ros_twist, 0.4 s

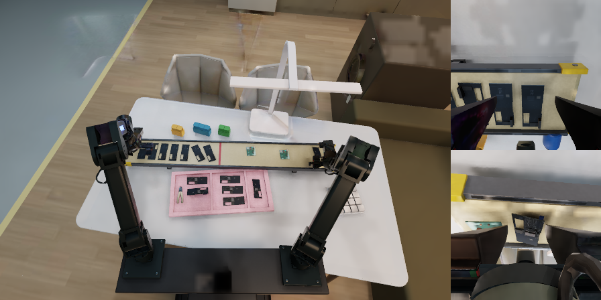R 474 -457 56, 64 6 -76, -10 99 -1, 46. L 449 407 90, 13 -1 -99, 0 100 -2, 76. Camera -151 -13 1073, 55 2 -84, 4 -100 0

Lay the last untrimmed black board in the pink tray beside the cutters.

right_twist: {linear: {x: 0.003, y: 0.000, z: -0.003}, angular: {x: 0.00, y: 0.00, z: 0.00}}
right_gripper: {position: 0.021}
left_twist: {linear: {x: -0.167, y: -0.011, z: 0.036}, angular: {x: 0.01, y: -0.55, z: 0.01}}
left_gripper: {position: 0.081}
